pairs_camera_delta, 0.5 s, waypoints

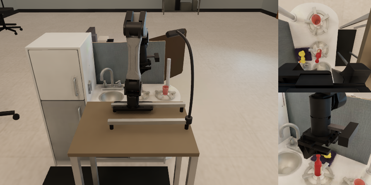R -19 -102 1372, 7 89 46, -1 46 -89, 54. Camera 740, 0 -87 -49

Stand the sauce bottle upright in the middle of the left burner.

position x=-3 y=-12 z=-4 rotation rx=+1.9 ry=+0.0 rz=+0.0 grip=-1
